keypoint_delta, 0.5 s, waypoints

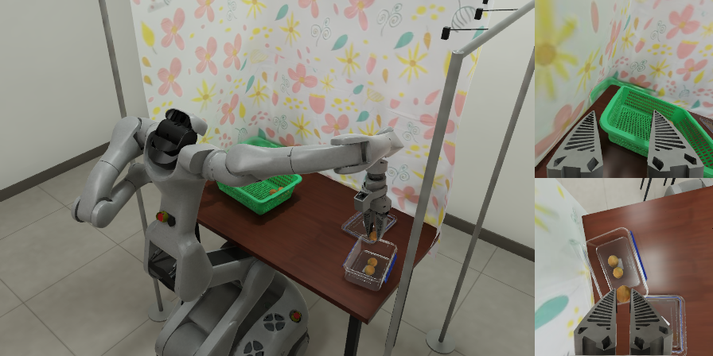R 386 1126 1283, 9 99 -10, -67 13 73, 31. L -223 1088 1691, 59 38 71, 81 -30 -50, 119. Camera 1237, 0 56 83, 100 0 0

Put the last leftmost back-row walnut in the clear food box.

R505503497481505523523496478 L500500500496501502504499498
